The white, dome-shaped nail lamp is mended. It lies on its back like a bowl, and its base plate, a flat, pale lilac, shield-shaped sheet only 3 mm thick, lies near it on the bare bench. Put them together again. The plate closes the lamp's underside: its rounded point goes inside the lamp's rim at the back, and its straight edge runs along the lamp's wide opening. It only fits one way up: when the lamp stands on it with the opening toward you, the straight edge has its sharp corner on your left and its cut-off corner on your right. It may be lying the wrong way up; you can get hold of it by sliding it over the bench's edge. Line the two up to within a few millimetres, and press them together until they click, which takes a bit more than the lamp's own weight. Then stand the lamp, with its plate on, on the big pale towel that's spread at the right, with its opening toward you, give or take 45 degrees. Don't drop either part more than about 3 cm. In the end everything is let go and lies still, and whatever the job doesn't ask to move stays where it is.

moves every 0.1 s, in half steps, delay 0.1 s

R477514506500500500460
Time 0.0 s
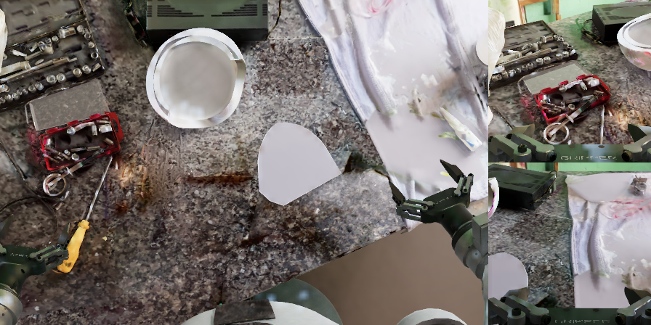C577 R579775314470560574593499538103e588734169 L407775292513559580599500484102e424725146

R453530511502500500460
R434536516504498504460
R430536515502498504466e515502510
R434538516502498502478e525502512
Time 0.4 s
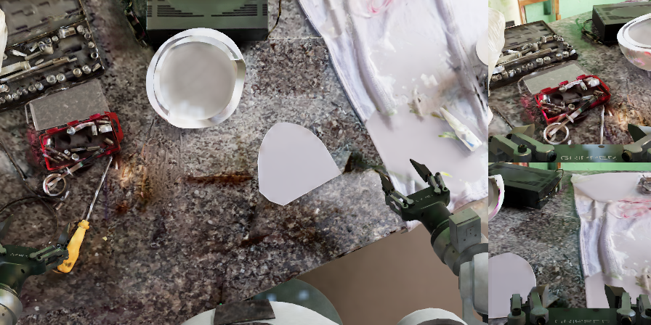C577 R571781317471559576593499537057e587736170 L407775292513559580599500484102e424725146

R431540511502496502488
R433542511
R432540515
R455524510e515508515
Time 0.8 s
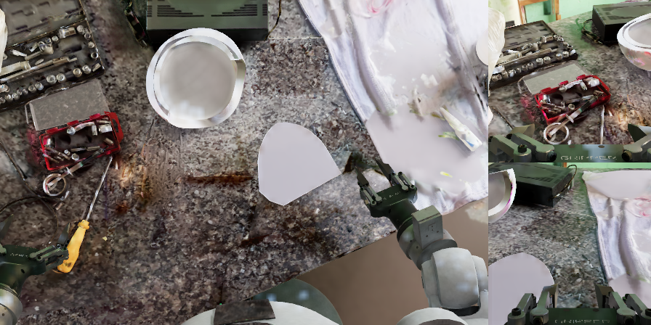C577 R557789320470558576593498538041e588739173 L407775292513559580599500484102e424725146

R457524510502498504500e520506518
R447534511
R435544512502498502500
R457524510
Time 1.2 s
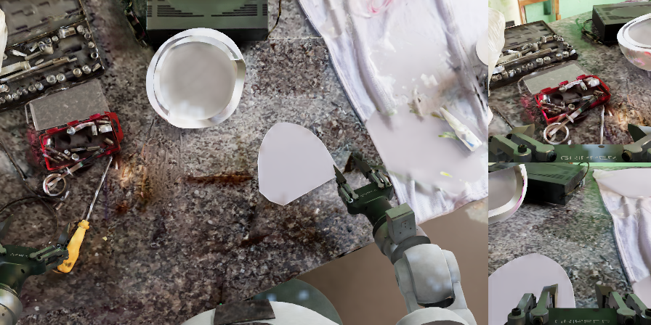C577 R547795323469556577592499538041e589742177 L407775292513559580599500484102e424725146

R457526508e504516519
R448532513502500500500e503522526
R432540513
R457528508
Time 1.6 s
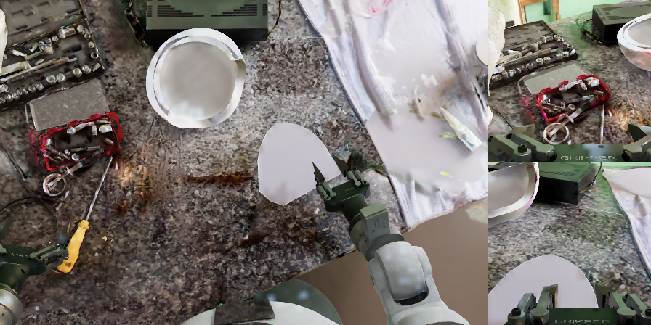C577 R539800324469555577592499538041e588746180 L407775292513559580599500484102e424725146

R461526508502498502500
R461528510e502518524
R457532510e503518526
R465524507
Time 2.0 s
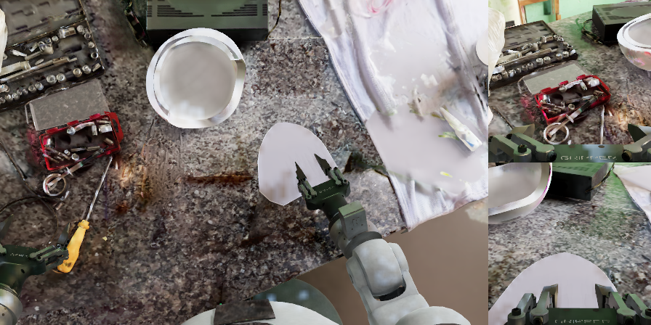C577 R531806327468555577592499539041e586751184 L407775292513559580599500484102e424725146

R476524504
R484522502502498502500
R490520503e513504515
R492520501e517504516
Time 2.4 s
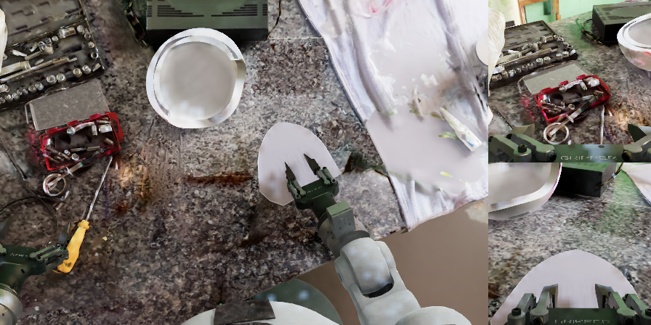C577 R527810327467554578592500539041e585753187 L407775292513559580599500484102e424725146

R492514501
R494514501
R498512502
R500514500
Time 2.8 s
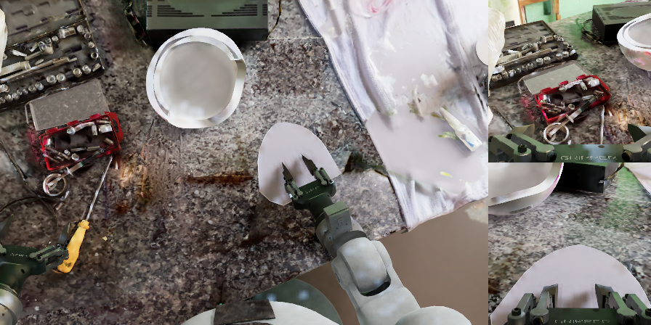C577 R526813328467554577592500540041e587753189 L407775292513559580599500484102e424725146

R498512500e513500509
R498508500e513500509
R498506498
R500506496
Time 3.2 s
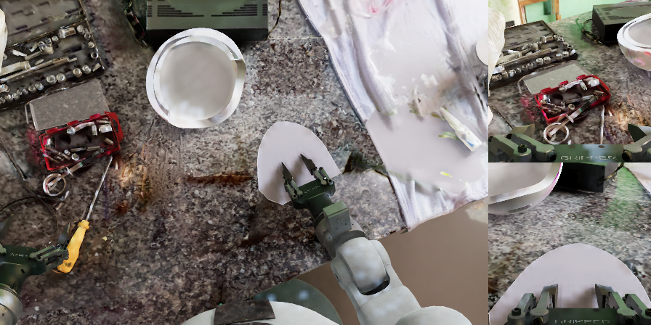C577 R526814328467553578592499540041e588753190 L407775292513559580599500484102e424725146

R500506496
R500506496
R500506498
R500506498
R500504498
R500504498
R500504496
R500504496
R500504498
R500504498
R500504498
R500504498
R500508498
R500512498
R510510483
R519510468
R531510449
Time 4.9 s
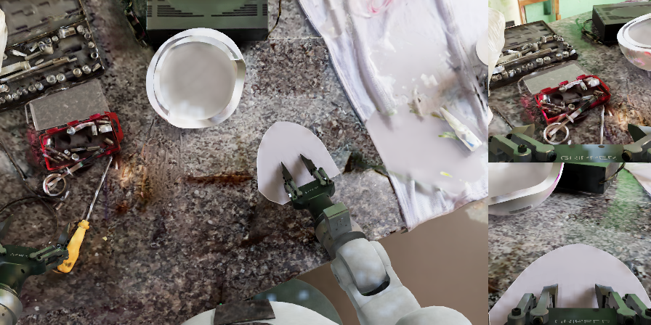C577 R527814326466552578592500540041e590751188 L407775292513559580599500484102e424725146

R538510439
R541512434
R541512434
R543512432
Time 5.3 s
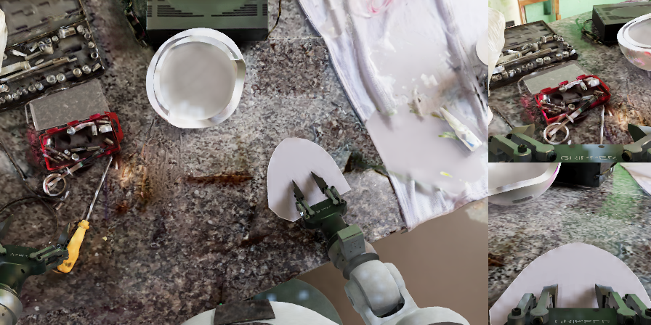C577 R533814316466551579592500540041e594742180 L407775292513559580599500484102e424725146

R543512432
R543512432
R543512432
R543512432
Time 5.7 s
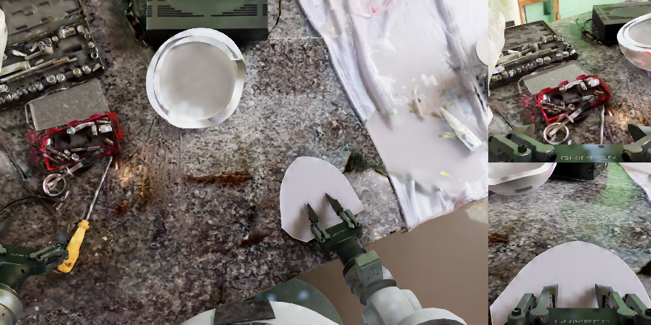C577 R540814305466551579592500540041e598733174 L407775292513559580599500484102e424725146

R541512432
R541512432
R543512434
R538512443
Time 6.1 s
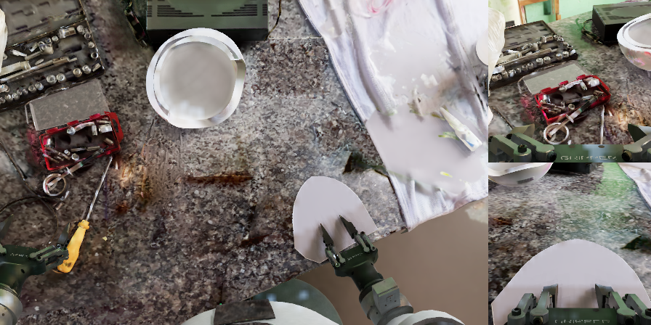C577 R547814292466551579592500540041e601721168 L407775292513559580599500484102e424725146

R533512451
R521500470494506503500
R512488483491510511500
R507478489494512518500
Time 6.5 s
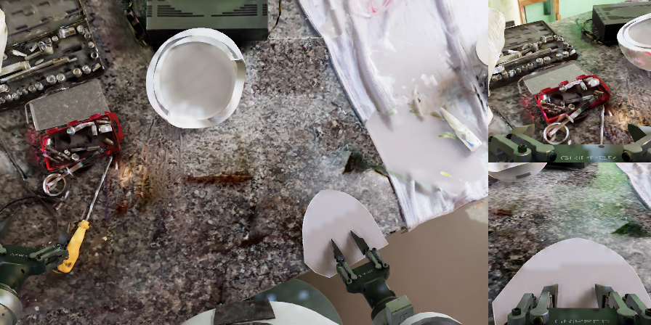C577 R551813286466553578593505537041e602714165 L407775292513559580599500484102e424725146

R507472491500512522500
R507462493501516530500
R509460491503518534500e482476480
R512470483503516534500e480482482
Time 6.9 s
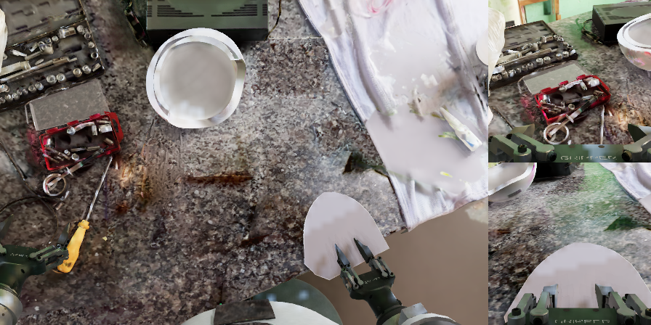C577 R552808283464547580593525527041e601710163 L407775292513559580599500484102e424725146

R516484479503516534500
R518496476503516534500
R517504472501516534500
R515508467501514534500
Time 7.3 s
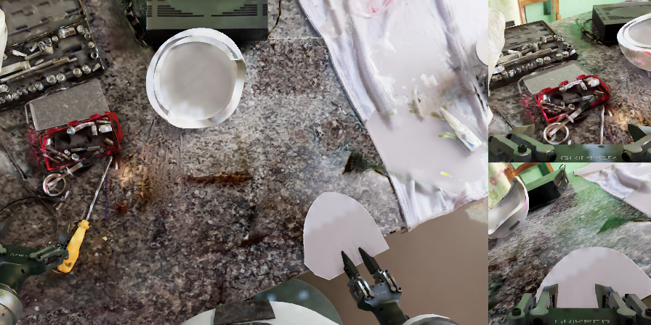C577 R555807278462538584587546518041e598708161 L407775292513559580599500484102e424725146

R515506469503512534500
R517508472502512536500
R517508472500512536500
R515508471500510536500e478524496
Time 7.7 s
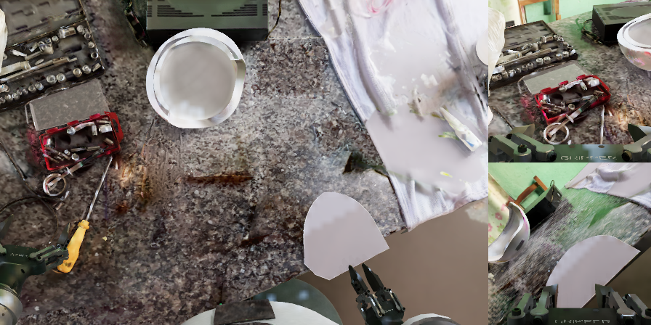C577 R558810270461527588570570510041e597711161 L407775292513559580599500484102e424725146

R513508471500508536500e476528498
R514514485500508536500
R511518495500508536500
R502520504502506538500
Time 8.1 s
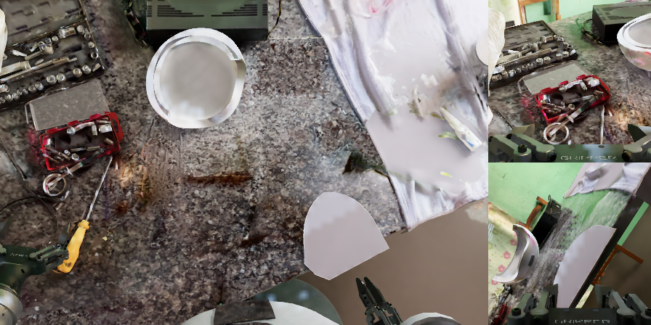C577 R560812265459516590548587506041e594717162 L407775292513559580599500484102e424725146

R499522506500506538500
R496522518500504536500
R492516521499504534500
R489508531499502528500
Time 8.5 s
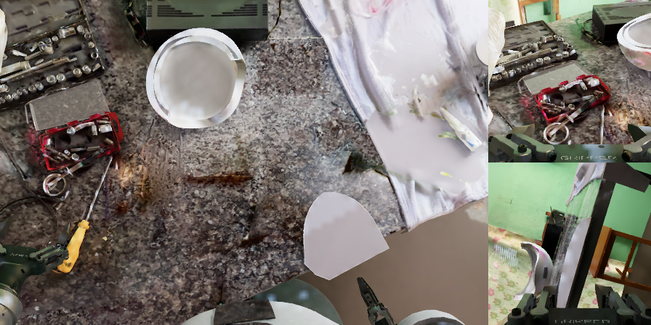C577 R559817266459507591523597503041e593727166 L407775292513559580599500484102e424725146

R487500533498502522500
R489494533500502518500
R489492525501500512500
R492494523501500510500
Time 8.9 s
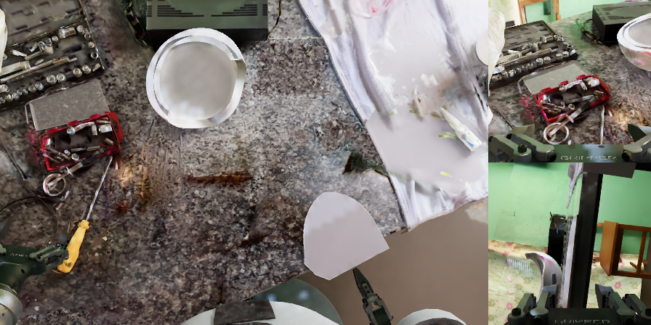C577 R557818270459503591511599501041e592731169 L407775292513559580599500484102e424725146

R494494520501500510500
R494494520501502508500
R494494520499502508500
R494494520499500508500
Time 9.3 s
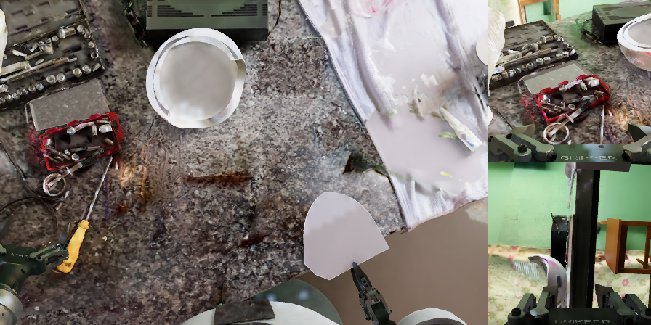C577 R556818272459502591504600500041e592733170 L407775292513559580599500484102e424725146

R494490520501500506500
R497490514
R497492510
R497492508
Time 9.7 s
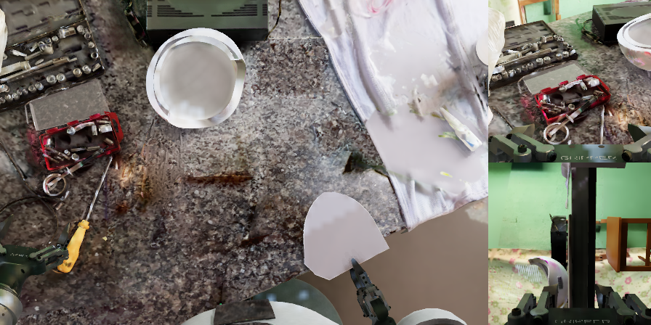C577 R555818274459501591501600499041e592734171 L407775292513559580599500484102e424725146

R497492508
R497492508
R497492508
R499494506
R500498504
hold
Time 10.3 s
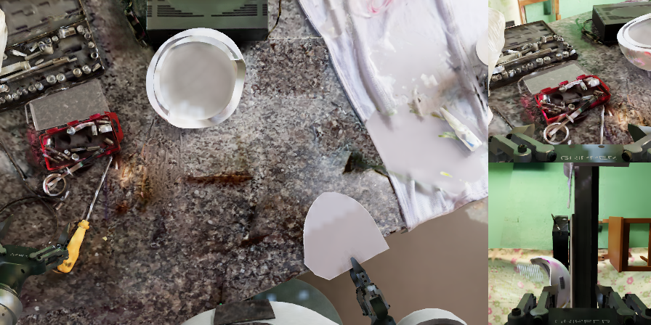C577 R555817275459501591500600500041e592734171 L407775292513559580599500484102e424725146

hold
hold
hold
R500500500500500500460
R500500500500500500460
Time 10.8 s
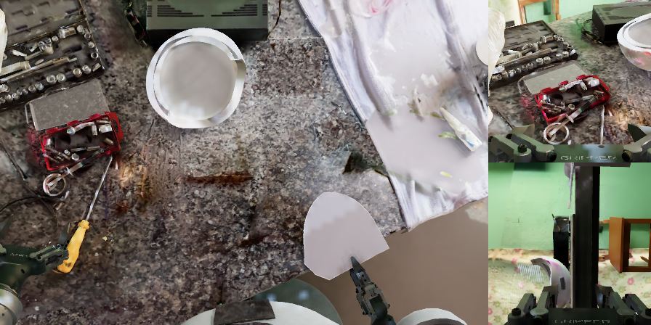C577 R554817275459500591500600500035e592734171 L407775292513559580599500484102e424725146

R500500500500500500471
R500500500500500500491
R502504498
R502504498
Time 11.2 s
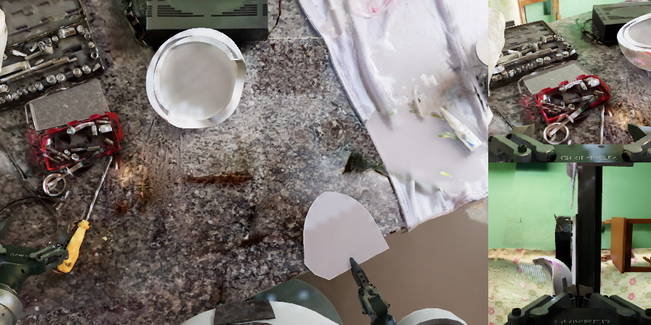C577 R554816275459500591500600501003e592734170 L407775292513559580599500484102e424725146

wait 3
R500494500
R500486500
R497466506501500492498
R497446514504500484499
R489420525508498477499
